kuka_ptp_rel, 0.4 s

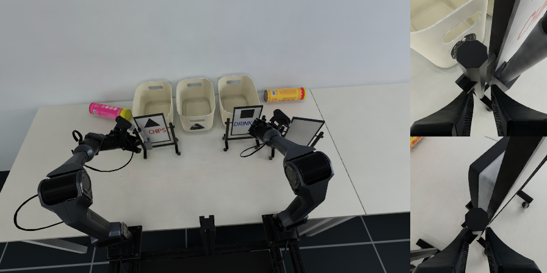R joints 16 95 -55 -47 57 104, 336 -349 140, 29 -57 -77, -88 -47 1, 20. L joints 10 96 -53 -56 39 97, 383 253 134, 47 -43 -77, -66 -75 2, 19. Camera -152 -21 941, 55 -2 -84, -8 -100 -3

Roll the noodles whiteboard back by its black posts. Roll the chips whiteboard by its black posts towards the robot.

R: PTP_REL {A1 0.08, A2 -0.16, A3 0.17, A4 -0.05, A5 -0.24, A6 0.11}
R: GRIP(13.2)
L: PTP_REL {A1 0.22, A2 0.40, A3 -0.56, A4 0.52, A5 0.24, A6 -0.64}
L: GRIP(13.2)
